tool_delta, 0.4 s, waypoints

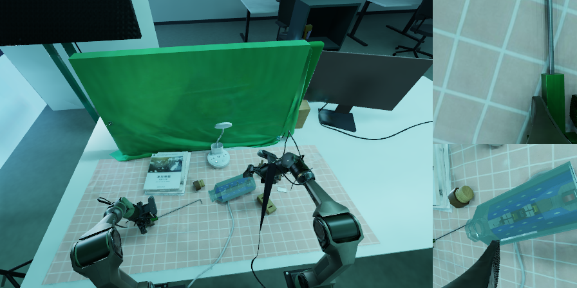R 164 750 450, -50 84 21, 86 51 0, 99. L -327 899 309, 25 96 10, 39 0 -92, 26. Camera 916, -1 75 66, 100 2 0

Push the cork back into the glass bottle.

R500500500500500500501 L501499498501499500507
